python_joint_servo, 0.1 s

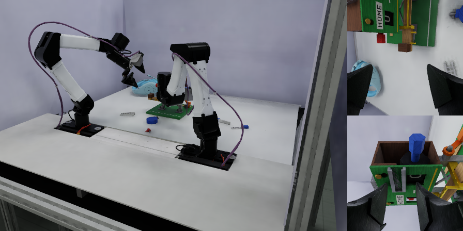R joints 58 107 37 70 60 90, 334 -7 159, 100 -3 -1, -1 -1 -100, 45. L joints -20 60 51 -34 27 71, 275 157 192, 46 -65 -60, -80 -2 -59, 89. Camera -878 -591 513, 84 41 -36, 44 -90 0
right.servo_j([1.018, 1.876, 0.650, 1.218, 1.051, 1.567])
right.gripper.move(0.045)
left.servo_j([-0.342, 1.043, 0.887, -0.585, 0.478, 1.241])
left.gripper.move(0.089)

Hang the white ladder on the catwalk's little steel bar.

right.servo_j([1.021, 1.865, 0.644, 1.218, 1.053, 1.575])
right.gripper.move(0.046)
left.servo_j([-0.344, 1.045, 0.888, -0.597, 0.472, 1.234])
left.gripper.move(0.086)
